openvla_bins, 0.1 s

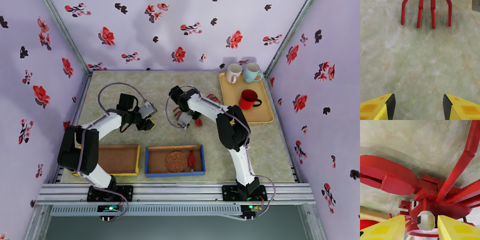R 81 -41 1053, 31 12 94, -79 -52 32, 30. L -147 -1 1009, 60 8 79, 48 76 -44, 46. Camera 949, 1 -51 -86

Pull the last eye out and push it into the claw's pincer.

128 128 128 128 128 128 82 128 128 128 128 128 128 126
